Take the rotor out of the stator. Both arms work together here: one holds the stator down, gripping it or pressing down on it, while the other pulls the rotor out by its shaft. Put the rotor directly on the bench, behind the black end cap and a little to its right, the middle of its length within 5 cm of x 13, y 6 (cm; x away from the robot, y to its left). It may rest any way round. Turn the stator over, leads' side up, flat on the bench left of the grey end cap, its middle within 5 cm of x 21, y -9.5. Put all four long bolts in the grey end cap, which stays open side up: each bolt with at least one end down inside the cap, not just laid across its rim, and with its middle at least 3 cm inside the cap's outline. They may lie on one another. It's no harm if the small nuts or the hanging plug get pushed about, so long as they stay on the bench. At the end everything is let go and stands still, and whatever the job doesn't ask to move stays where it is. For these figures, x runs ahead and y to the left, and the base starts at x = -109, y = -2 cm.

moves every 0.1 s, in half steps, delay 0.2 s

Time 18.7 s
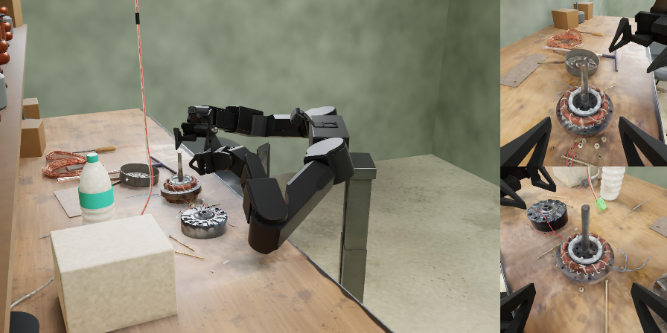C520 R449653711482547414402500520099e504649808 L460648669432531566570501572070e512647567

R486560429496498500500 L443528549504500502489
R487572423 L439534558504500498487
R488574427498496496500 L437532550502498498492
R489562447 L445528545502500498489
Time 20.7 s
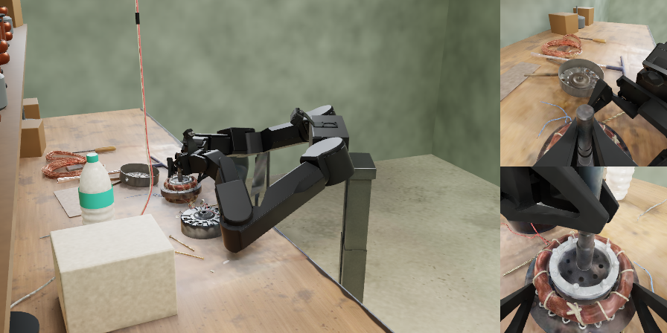C520 R445673691483539410402497518100e497665797 L440656688431528567569497572012e493655584

R497550508509504491500 L502340506509502519490e481452515
R497550508509504491500 L498354502509500519490e483460515
R497550508509504491500 L496372500509500515490
R497550508509504491500 L496402496507498514490
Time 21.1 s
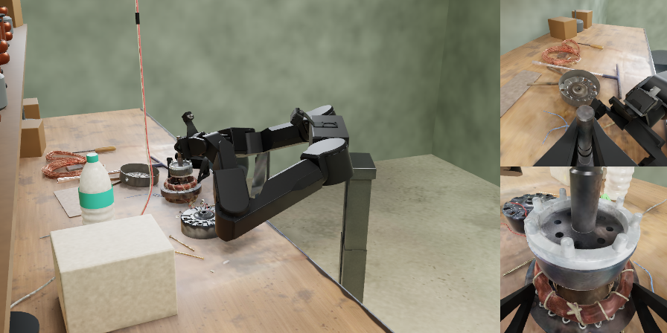C520 R445673691483539410402497518100e497665797 L441639689432528568570497571012e491649586

R497550508509504491500 L498416496507498516490
R497550508509504491500 L500436500507500514490
R496550506509504491500 L500442500507500514490
R496550506509504491500 L500442500507500514490
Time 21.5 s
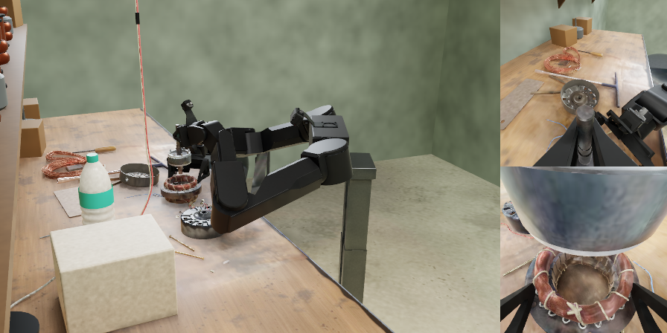C520 R445673691483539410402497518100e497665797 L440633689432528568570498571012e489646587

R497550508509504491500 L502442500507498512490
R497550508509504491500 L500444498507498512490
R497550508509504491500 L504442500507500514490
R497550508509504491500 L502442500507500514490
